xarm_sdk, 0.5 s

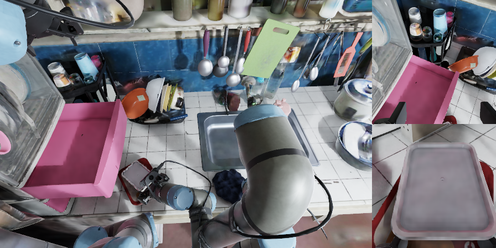R 249 162 72, 47 52 -71, 75 -67 0, 83. L 348 284 692, 52 25 -82, 43 -90 0, 88. Camera -105 -18 934, 63 -1 -77, -4 -100 -2
right.set_servo_cartesian([249.2, 161.5, 71.5, 179.7, -44.8, 48.5])
right.set_gripper_position(803)
left.set_servo_cartesian([348.3, 284.1, 692.1, -179.8, -35.0, 25.1])
left.set_gripper_position(850)

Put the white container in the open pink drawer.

right.set_servo_cartesian([249.8, 161.4, 90.6, 179.7, -44.9, 48.4])
right.set_gripper_position(409)
left.set_servo_cartesian([348.4, 284.2, 692.0, -179.8, -35.1, 25.2])
